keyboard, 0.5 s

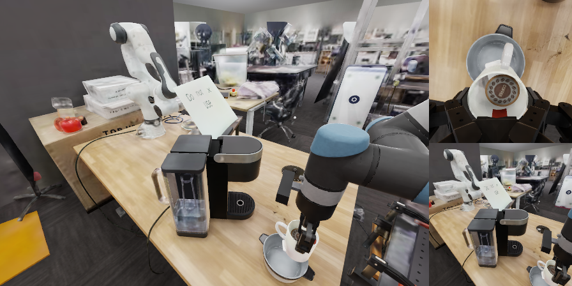R 213 436 262, 0 100 0, 49 0 87, 70. Camera 594, -2 50 86, 100 3 0

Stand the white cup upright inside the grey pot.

> d1 w1 x40
